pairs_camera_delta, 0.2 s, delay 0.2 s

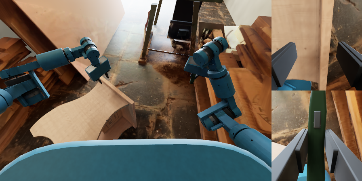R 350 -90 707, 17 25 95, 90 35 -25, 21. L -221 -78 809, 3 48 88, 66 -67 34, 54. Base. Camera 1262, -1 -59 -81

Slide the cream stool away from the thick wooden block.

R: position x=+0 y=+0 z=+0 rotation rx=+0.1 ry=+0.0 rz=+0.0 grip=-21 | L: position x=+0 y=+0 z=+0 grip=-1 | base forward=+16 left=-11 turn_left=+0.8
